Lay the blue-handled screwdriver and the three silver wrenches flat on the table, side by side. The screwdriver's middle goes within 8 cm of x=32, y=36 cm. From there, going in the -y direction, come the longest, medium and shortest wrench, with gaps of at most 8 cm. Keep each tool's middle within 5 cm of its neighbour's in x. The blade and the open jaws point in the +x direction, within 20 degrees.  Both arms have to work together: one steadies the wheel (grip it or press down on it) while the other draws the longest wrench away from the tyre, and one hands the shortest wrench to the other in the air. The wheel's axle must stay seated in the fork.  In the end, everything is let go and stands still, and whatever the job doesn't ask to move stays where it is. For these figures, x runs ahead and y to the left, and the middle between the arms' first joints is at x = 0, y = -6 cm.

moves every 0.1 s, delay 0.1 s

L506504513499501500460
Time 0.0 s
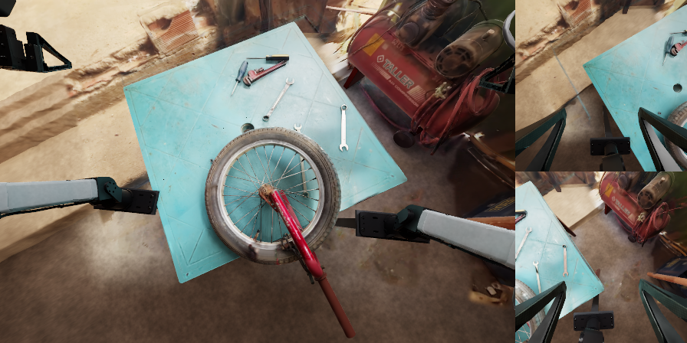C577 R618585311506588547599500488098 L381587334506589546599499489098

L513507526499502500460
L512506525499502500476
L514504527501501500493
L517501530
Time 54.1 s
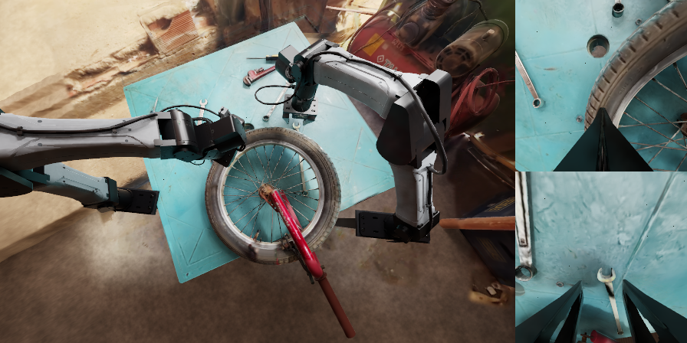C577 R529656330497600491599502487053 L473642302515593532587503451000

R502520496496500497500 L501507495
R502519496496500497500 L501507495
R502519496496500497500 L501507495
R502516496496500498500 L501507495497501500500
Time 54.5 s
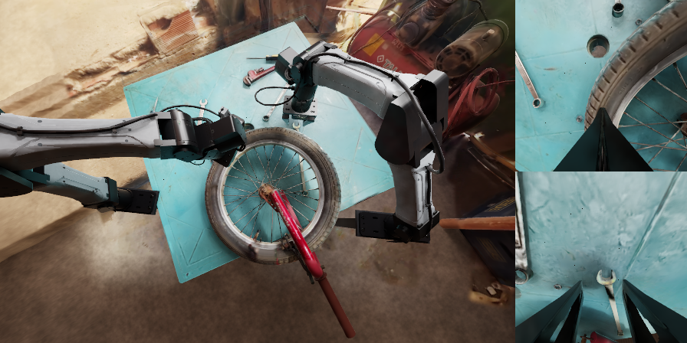C577 R529658329498599490599501487053 L473642302515593532587503451000

R501509498 L501507495
R500502499 L501507495497501501500
R500502499 L501507495497501501500
R500502499499500500460 L501507495497501500500
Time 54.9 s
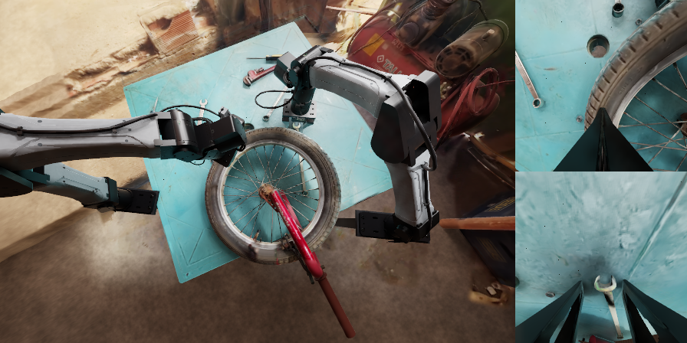C577 R529660329499599488599499487053 L473642302515593532587503451000

R500502499499500500460 L501507495497501500500
R501502499499500500470 L501507495497501501500
R501502499499500500474 L501507495497501501500
R501502499499500500474 L501507495497501500500
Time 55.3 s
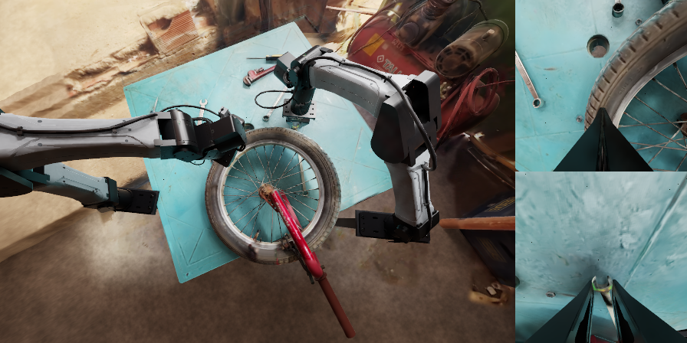C577 R529660329499599488599500487027 L473642302515593532587503451000

R501502500499500500474 L501507495
R505499502499501500490 L501507495497501501500
R509496505500503500490 L501507495497501501500
R515496510500505500490 L501507495
R521496513500506500490 L501507495
R529496519500509500490 L501507495497501500500
R534496522500510499490 L501507495
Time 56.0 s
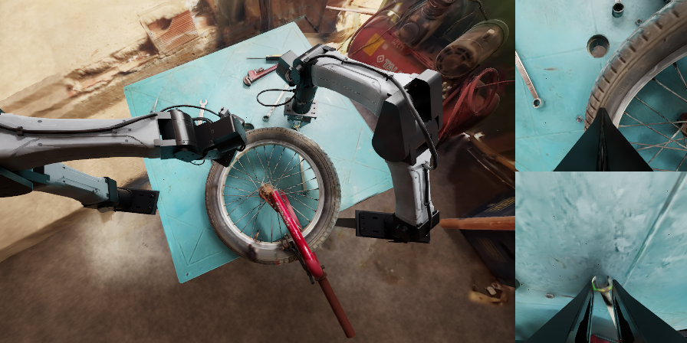C577 R531660330498599487599500484027 L473642302515593532587503451000

R534496521501509499490 L501507495497501501500
R531496519501508499490 L501507495497501501500
R526497515501507499490 L501507495
R521498513501505499490 L501507495497501500500
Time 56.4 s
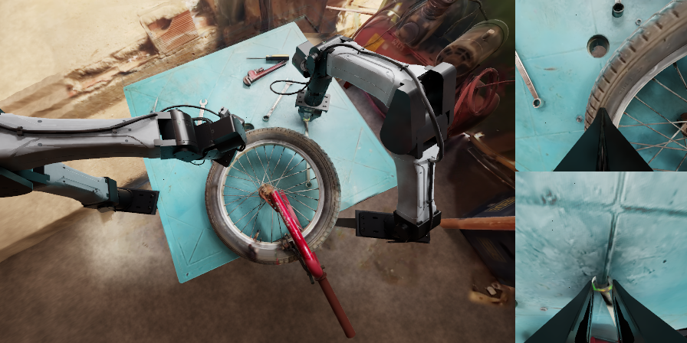C577 R540660336497599487597500474027 L473642302515593532587503451000

R515498509501503499520 L501507495497501500500
R511498506501502499520 L501507495497501501500
R509498506502502499517 L501507495497501501500
R507498504 L501507495497501500500
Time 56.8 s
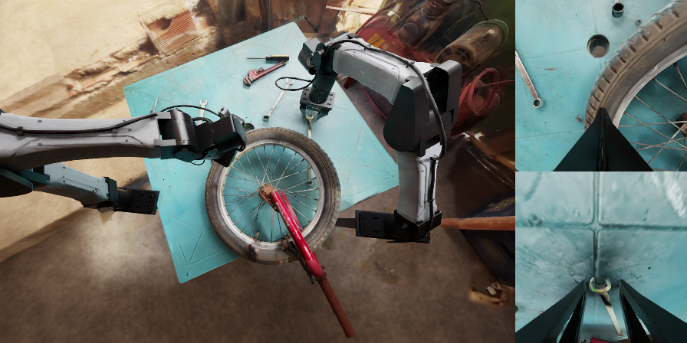C577 R543660338496599486596500471046 L473642302515593532587503451000

R507498504 L501507495
R507498504 L501507495497501501500
R506495495501496499500 L501507495497501501500
R505492487501491499500 L501507495497501500500
R504492478500488499500 L501507495
R503492476500487499500 L501507495497501501500
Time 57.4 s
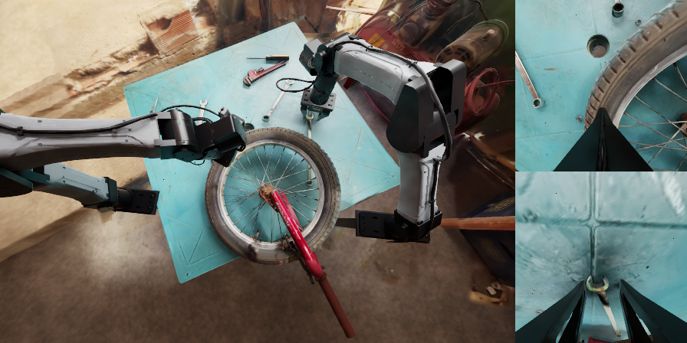C577 R544660336496599487596500473047 L473642302515593532587503451000

R500492476501487500500 L501507495497501501500
R498492482501489500500 L501507495497501500500
R497493485501491500500 L501507495497501500500
R497494487501492500500 L501507495497501501500
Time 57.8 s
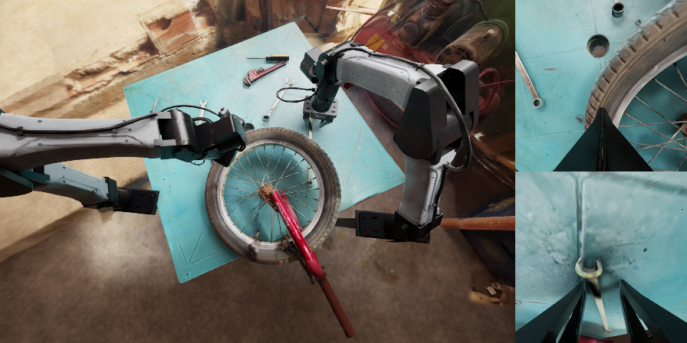C577 R545660329498599485598499481047 L473642302515593532587503451000

R497495487501493500500 L501507495497501501500
R497496487501493500500 L501507495497501500500
R497496490501494500500 L501507495
R497498491501494500494 L501507495497501501500
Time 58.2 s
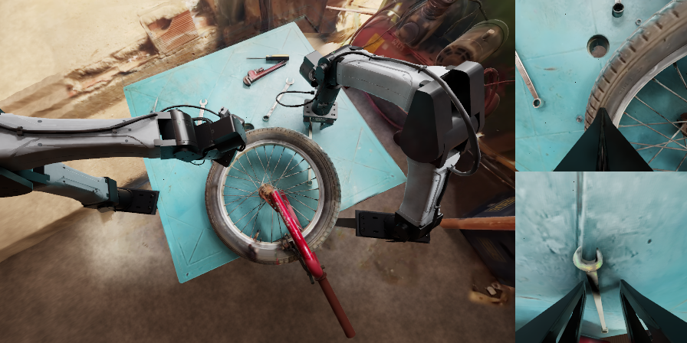C577 R545660327498599485599499485047 L473642302515593532587503451000

R497501492501495500494 L501507495497501501500
R498503491500496500500 L501507495497501500500
R500503491499496499500 L501507495497501500500
R500503491498496499500 L501507495497501501500
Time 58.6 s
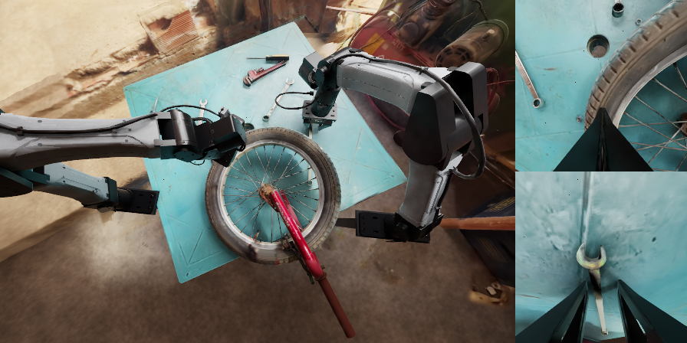C577 R544660326498599487599500486041 L473642302515593532587503451000

R500503491498496499500 L501507495497501501500
R500502491498496499500 L501507495497501500500
R500503491498497499500 L501507495
R500503491498497499500 L501507495497501501500
R500503491498497499500 L501507495497501501500
R500503491498497499500 L501507495
R500503491498497499460 L501507495
R500503491498497499460 L501507495497501500500
R500503492499497499486 L501507495497501500500
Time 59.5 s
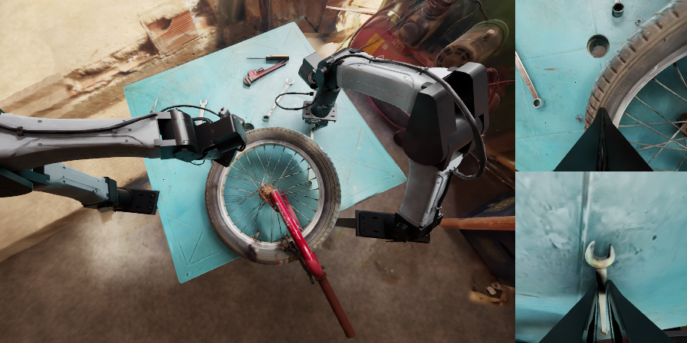C577 R544660326498599487599500487015 L473642302515593532587503451000

R499502493499497500490 L501507495497501501500
R499502493499497499490 L501507495497501501500
R499502494499497499490 L501507495497501500500
R499495496499497499490 L501507495497501500500
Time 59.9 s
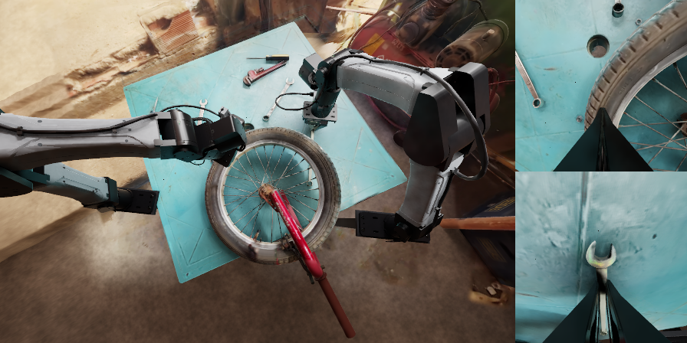C577 R544660326498599487599500487012 L473642302515593532587503451000

R500488497499497499490 L501507495497501501500
R505481504499497500490 L501507495497501501500
R509473513 L501507495
R519471518504498503490 L501507495
R530472517505499504490 L501507495497501500500
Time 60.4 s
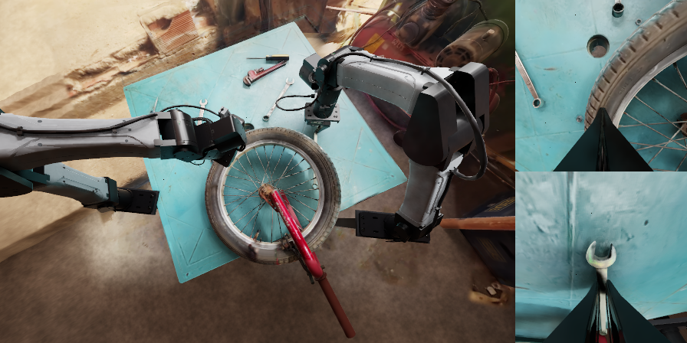C577 R546658323502598481599496489012 L473642302515593532587503451000

R532474512505499503490 L501507495497501500500
R534469508506498503490 L501507495497501501500
R535464507507497503490 L501507495497501500500
R532465507507498503490 L501507495497501500500
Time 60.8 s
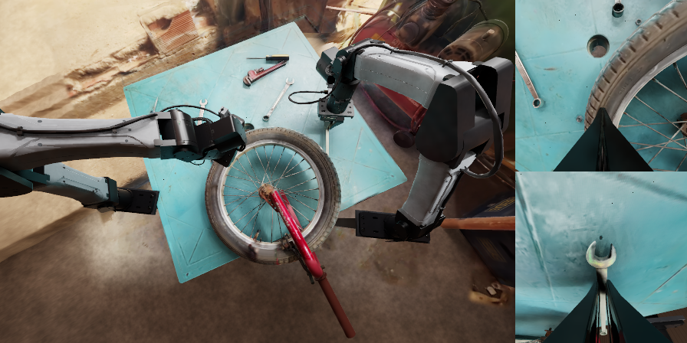C577 R556657325501598480599496488012 L473642302515593532587503451000

R532461510507499504490 L501507495497501501500
R531457511507500504490 L501507495497501501500
R526458511507501505490 L501507495497501500500
R513449517510503506490 L501507495497501500500
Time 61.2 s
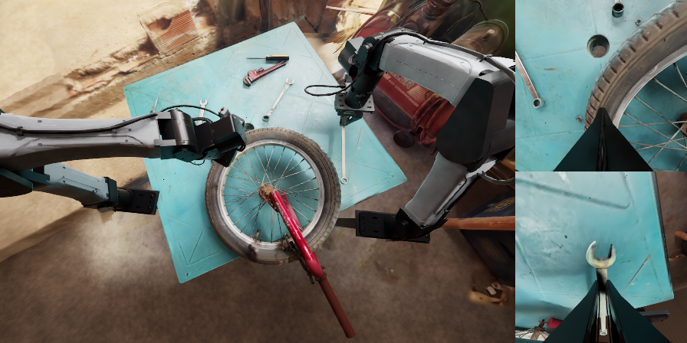C577 R568650325500598480599497487012 L473642302515593532587503451000

R502441521512505508490 L501507495497501501500
R496433525514507509490 L501507495497501501500
R496445521513506509490 L501507495
R489447518512508509490 L501507495497501500500
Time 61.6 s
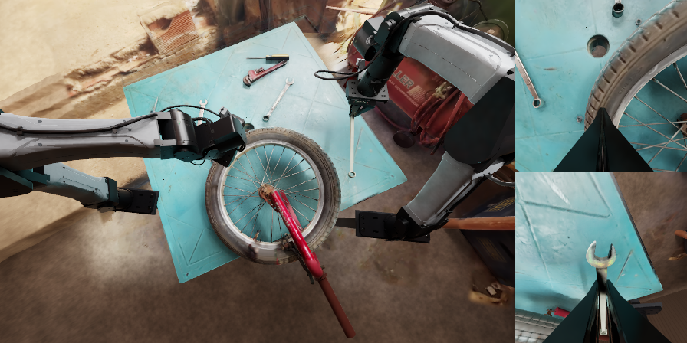C577 R571640329496598483599501483012 L473642302515593532587503451000

R482446515511510510490 L501507495497501500500
R475440517512512511490 L501507495497501501500
R479451514510510510490 L501507495497501501500
R470460513510510509490 L501498495
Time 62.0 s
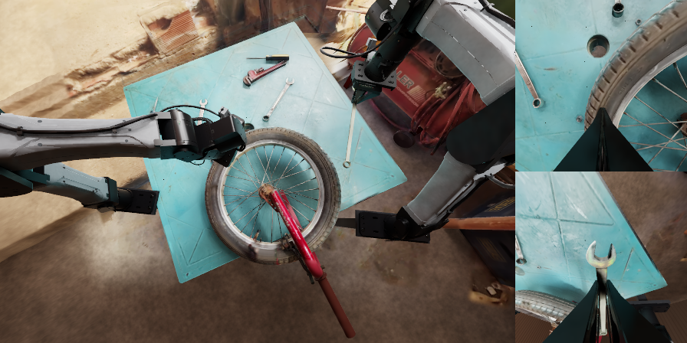C577 R568629333490599490597507475012 L473642302515593532587503451000

R462467512509510509490 L501489495
R455468514509511510490 L502481496498501501500
R464475511507509508490 L504480498
R465482510506510508490 L505471502504502499540
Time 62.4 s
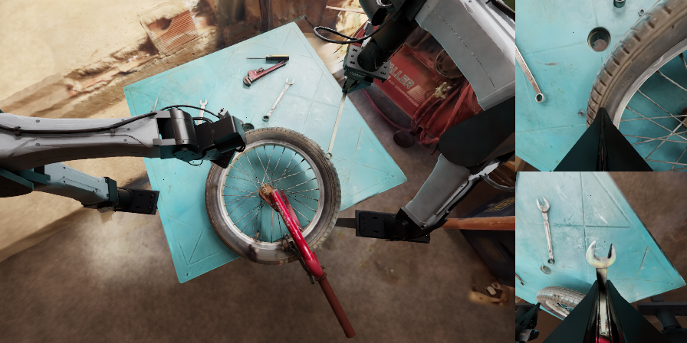C577 R558622337484599498594515469012 L472641300512595529586504450000

R461485512507510508490 L499465504507502502540
R453485514508510509490 L498458506511503504531
R462484510507508508490 L501462509511502501509
R462485508507508508490 L500465511513503501500
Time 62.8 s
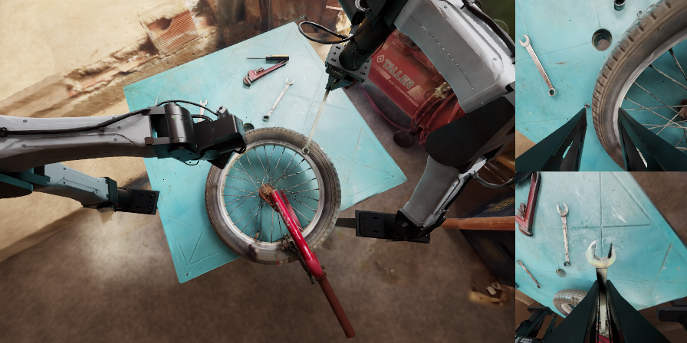C577 R548622339481598504591519464012 L470636299507595531585510448043

R460486509507509509490 L495467511514504504500
R454487509508509509490 L493465511515504505500
R464487506506507507490 L497468511513504503500
R465487505506507508490 L497467512514504503500
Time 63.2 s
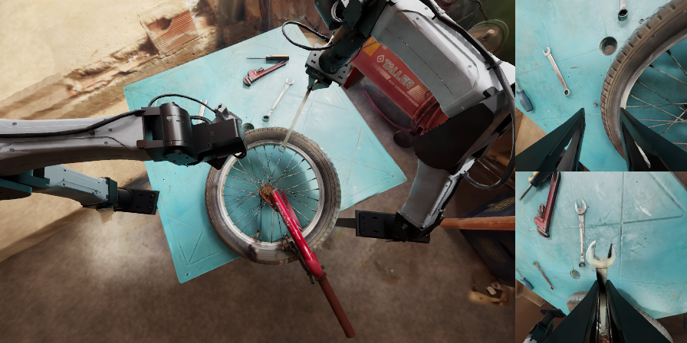C577 R534624341476597510588526460012 L468629300502592540582522447047

R462487507507508509490 L495465511515504504500
R455489506507508509490 L494463511516505505500
R465491502504507507490 L497468511513504503500
R465491501504507507490 L497466512514504503500
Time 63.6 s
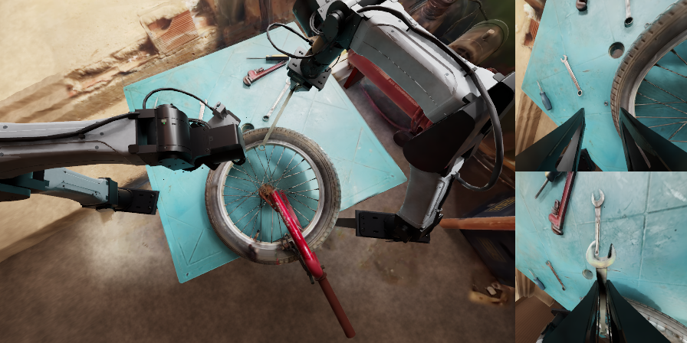C577 R522626341472595515584532457012 L466624301497587549577533446047

R463487503506508509490 L495464511515505504500
R456487502507508510490 L494462510516506505500
R465488499505506508490 L496466510513505503500
R466491497503506508490 L500475511513504502500
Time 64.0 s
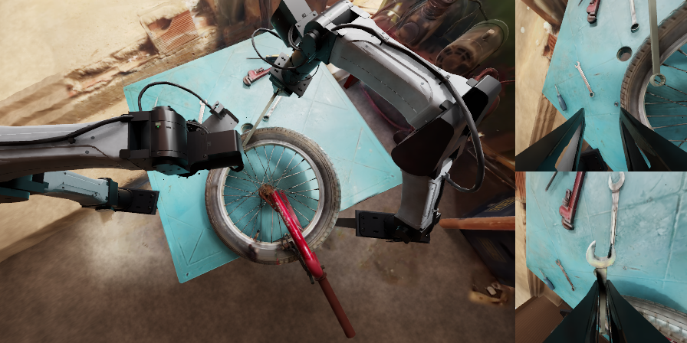C577 R511627341467592520580538454012 L464619301494582557572543446047

R464490498504507509490 L502484512513504502500
R458491496504507510490 L503490512513505504500
R467490494503506508490 L501493511511504504500
R467491492502506508490 L502507512508502504500
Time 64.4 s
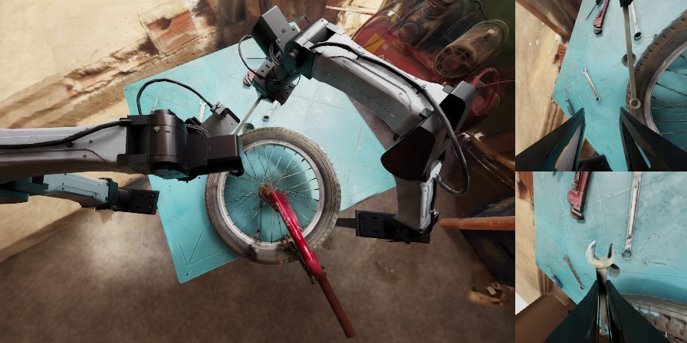C577 R498630338462590523576544452012 L464615303494575566569551448047

R467489494503507509490 L504516513505501502500
R466490493503507510490 L504520514504501503500
R476490494501505507490 L500512512503501504500
R489490497500504504490 L498508515503501503500
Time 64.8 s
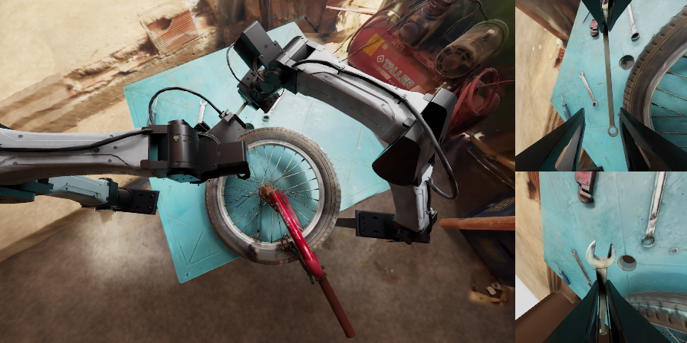C577 R488631335457586526571550450012 L467622305495574568567553448047

R496488503501503503490 L498506519504500501500
R497484505502503504490 L496507520503499502500
R497482505503502504490 L495502516503500503500
R497482505503502504490 L496501515503500503500
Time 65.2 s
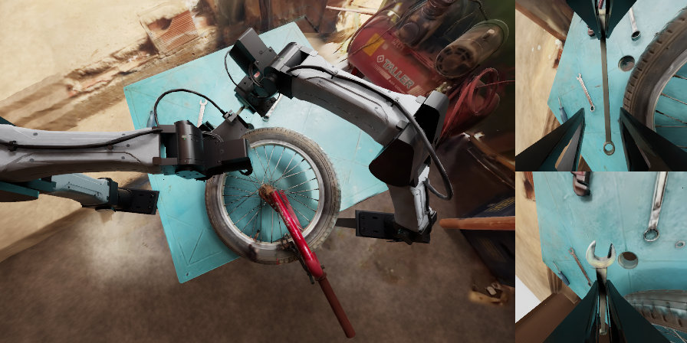C577 R487633334457587526570550448012 L468626307496573568567553447047

R497482504503501504490 L496501515503500502500
R497483504503501504490 L496501516503499502500
R497483504503500503490 L495501515503499503500
R498484503502500503490 L496501515503499502500
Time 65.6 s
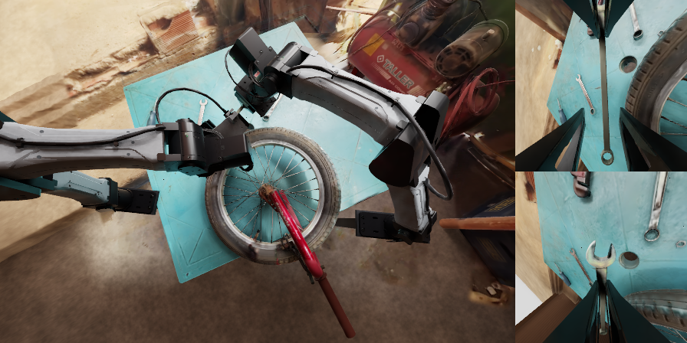C577 R486632334457587526569550448012 L468628309496573568567553447047

R499488502 L496501515503500502500
R502495499 L495499514503500502500
R502496499 L495497511503500502500
R502496499 L496496510503499502500
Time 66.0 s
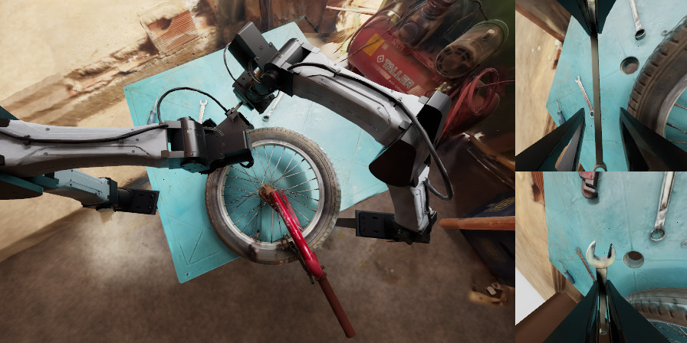C577 R485629335455585528568553449012 L468630311496573568566553447047

R501496498 L496494509503499501500
R501496498 L496494509503499501500
R500496499 L496494509503499501500
R500497499 L496494509503499501500
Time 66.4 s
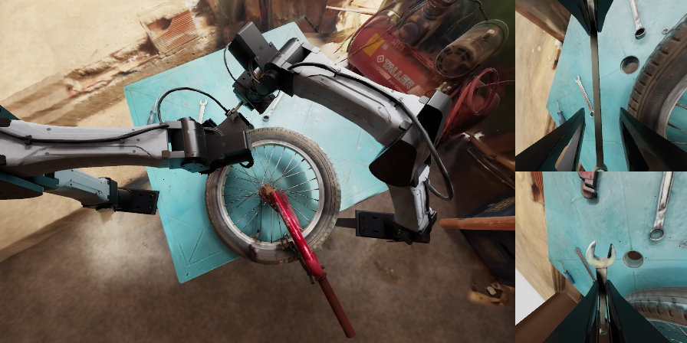C577 R485629335456585528568552448012 L468631312495573568566553447047

L497494508
L498495505
L500496502
L500497501
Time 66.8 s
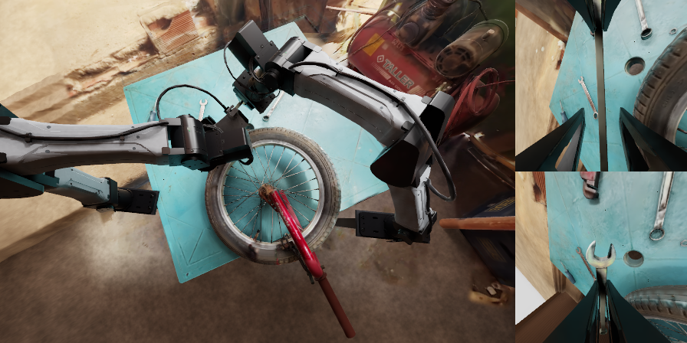C577 R485628335455585528568553449012 L467630314494572569565555449047

L501497500
L501498500
L501498500
L501498500
L501498500
L501498500
L501498500
L501498500
L501498500
L501498500
L501498500
L501498500
L501498500
L501498500
L501498500
L501498500500500499460
L500499500500500500460
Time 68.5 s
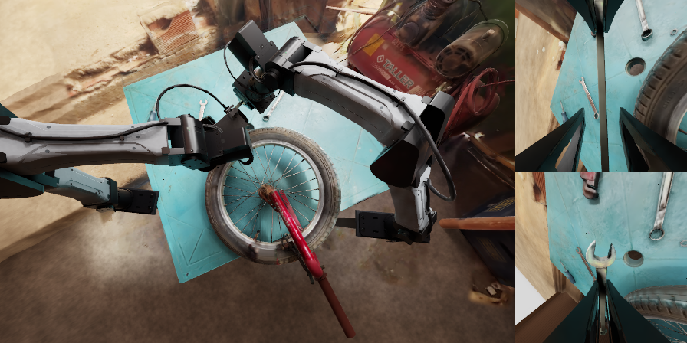C577 R485628335455585528568553449012 L467630314494571570565556449036

L500499500500500500475
L500498500500500500489
L500498500500500500489
L500499500500500500489
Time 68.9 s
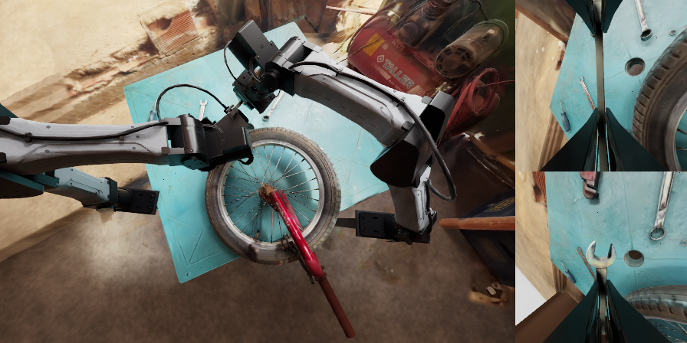C577 R485628335455585528567553448012 L467630314494571570565556449010

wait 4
R501501500500500499524
R501501500500500499524
R500501500501500500517
hold
hold
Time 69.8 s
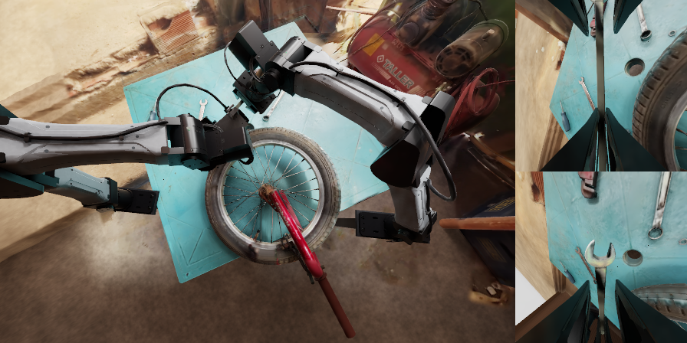C577 R486628335455585528567553448035 L467629314494572570566555449010

hold
R511491505
R522482509
R531476512500502500500 L493502506499497499490
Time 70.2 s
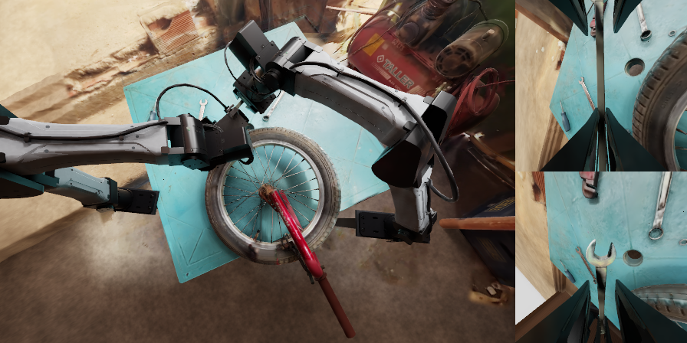C577 R486627334455585528568553449035 L467629314494572570566555449010

R537475517500505500500 L486503511497495498490
R539479518500506500500 L480505514496494497490
R526490511499504499500 L484507509496496498490
R527494510498505499500 L479513509494495498490
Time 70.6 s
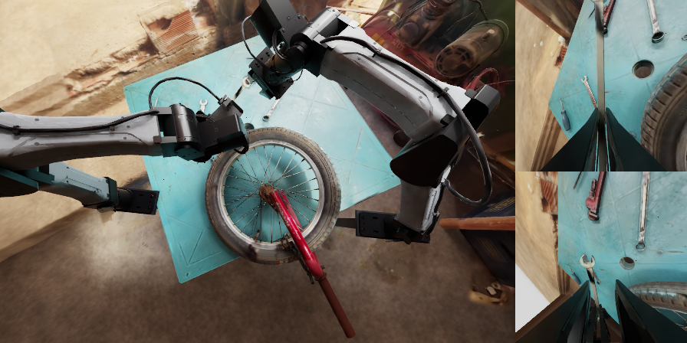C577 R498618340456584532564554446035 L463628318493573568571552452010

R531496512498507499500 L474518511493494497490
R538493515498509499500 L466519516491491496490
R531493513499508499500 L474515510493494497490
R531493511499508499500 L475515507493495496490
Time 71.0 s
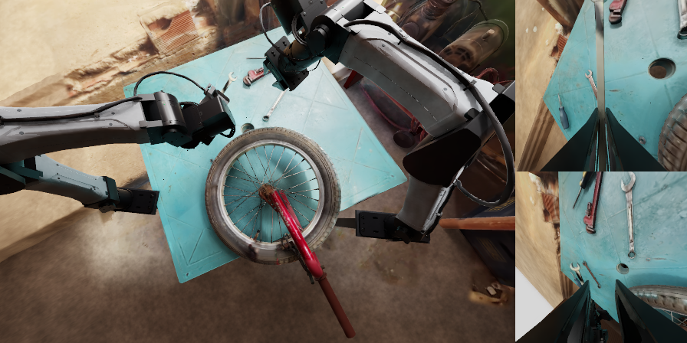C577 R507615344458584534561553441035 L455630324490577563578546456010

R534495510498509499500 L473518506492494495490
R541495512498511498500 L466520509491492495490
R533495511498509499500 L475517506493495496490
R533495509498510499500 L476517503493495495490
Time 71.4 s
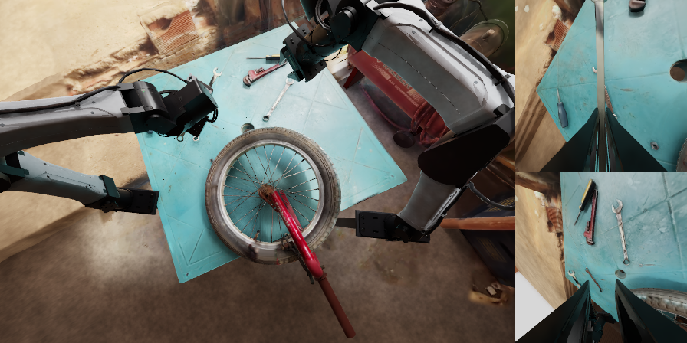C577 R518611348461585536556553436035 L445633328490581558585538462010

R536496507498511499500 L474519502492495494490
R543495509498512499500 L467520504492493493490
R535496508498511499500 L476518501493495495490
R535495506498511499500 L475519499493495493490
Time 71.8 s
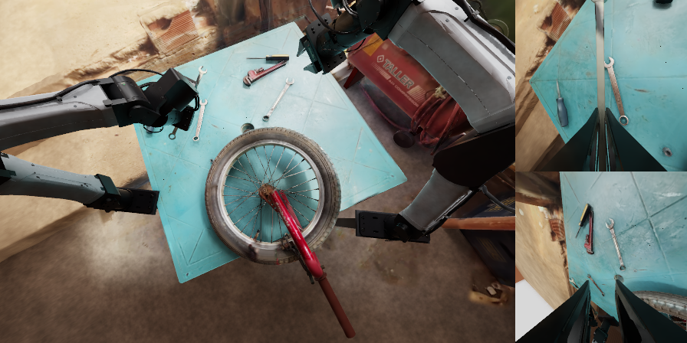C577 R529608350465585539550553432035 L436635331491584553591529469010

R537497504498512499500 L471521499493494491490
R537498504498512499500 L467521498493493491490
R527499504498509499500 L467521496493493490490
R513503502498506498500 L467523494493493488490
